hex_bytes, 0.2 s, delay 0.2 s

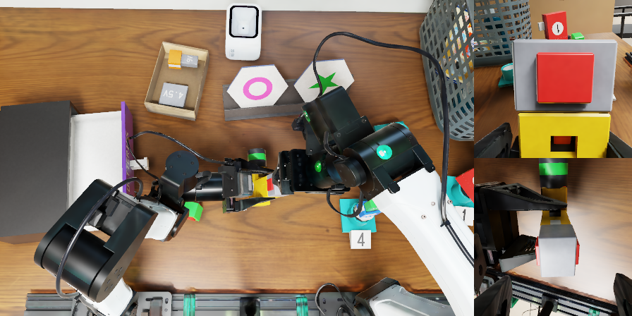R 112 669 195, -33 93 13, 94 32 9, 66. L 74 763 208, 99 11 6, 4 14 -99, 52. Camera 900, 2 94 33, 100 -2 0

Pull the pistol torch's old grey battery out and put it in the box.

7E18008C18167E87FF50E800800800800800800E23
